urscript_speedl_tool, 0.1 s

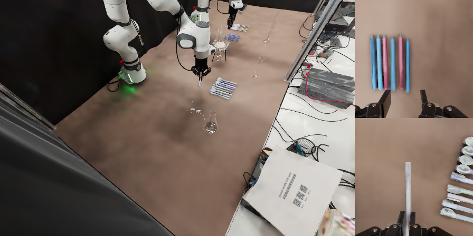R 100 738 864, 1 100 -1, 97 -2 -25, 9. L 416 722 1509, 0 100 0, -54 0 -84, 44. Camera 840, -7 81 59, 100 8 0

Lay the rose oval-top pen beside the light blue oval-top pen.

speedl(in_tool([-0.018, 0.101, 0.000, -0.01, 0.01, 1.30]), a=5) # right
rq_move(255) # right
speedl(in_tool([0.000, 0.000, 0.000, 0.00, 0.00, 0.00]), a=5) # left
rq_move(127) # left
